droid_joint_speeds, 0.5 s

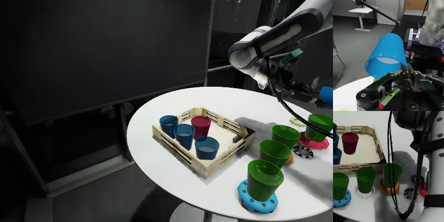R joints -1 54 -5 -68 -19 54 -21, 462 -125 184, -91 -22 -34, -25 97 3, 6. Camera 286 563 448, 76 -42 -49, -51 -86 -4

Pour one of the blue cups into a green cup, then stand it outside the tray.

[-0.02, -0.33, 0.04, -0.27, 0.13, 0.60, 0.14, 1.00]
